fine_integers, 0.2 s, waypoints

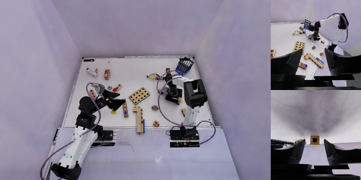R 274 -315 18, -17 -28 -94, 88 -47 -1, 73. L 171 131 278, 55 -84 3, -76 -48 43, 82. Camera -178 27 953, 51 1 -86, 0 -100 -2
27352,-31498,1775,25264,15202,-4366,7271,17118,13091,27820,16411,-4651,13246,8220

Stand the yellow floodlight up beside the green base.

27448,-31497,1775,25250,15171,-4246,3138,17118,13093,27830,16408,-4653,13251,8220
